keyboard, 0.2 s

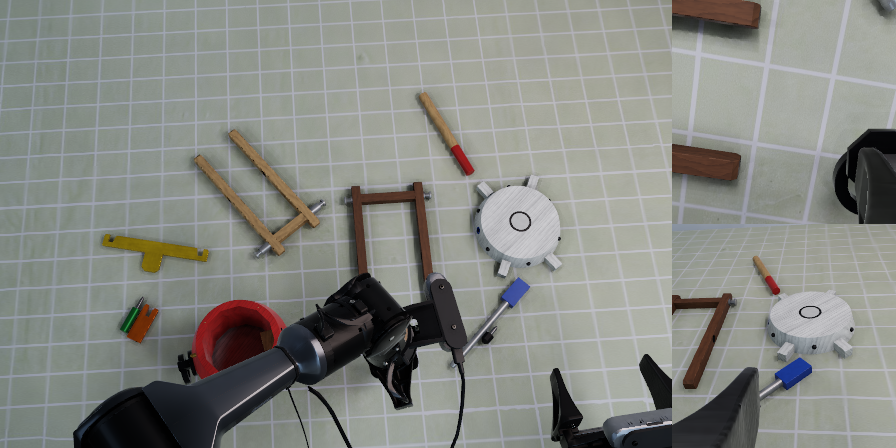R 297 935 194, -18 31 93, 98 8 16, 100. L 73 1009 232, 18 98 4, 22 0 -97, 12. Camera 1074, 0 93 37, 100 0 0

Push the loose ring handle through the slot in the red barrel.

L> f1 s1 x12
